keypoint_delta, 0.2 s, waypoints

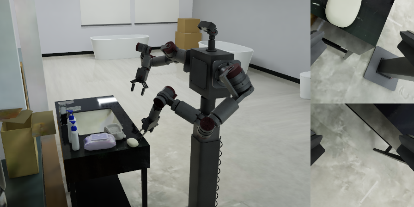R -145 731 2225, -28 95 -11, -85 -19 49, 82. L -63 775 1575, -24 80 55, 69 -25 67, 82. Camera 859, 0 34 94, 100 0 0

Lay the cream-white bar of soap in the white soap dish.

R500500500500500500500500500 L475509522498499500480480515
